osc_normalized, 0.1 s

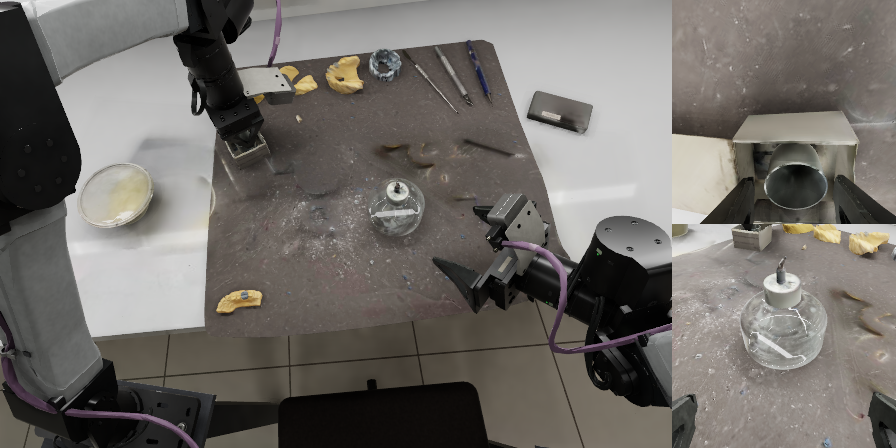R 274 -102 61, 51 79 -36, 84 -54 0, 89. L 430 246 47, 2 0 -100, -81 -59 -2, 40. Camera 58 4 556, 40 12 -91, 14 -99 -7

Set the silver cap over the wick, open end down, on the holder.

[0.000, 0.000, 0.000, 0.000, 0.000, 0.000, -1.00, -0.001, -0.002, -0.003, 0.000, 0.000, 0.000, 0.15]
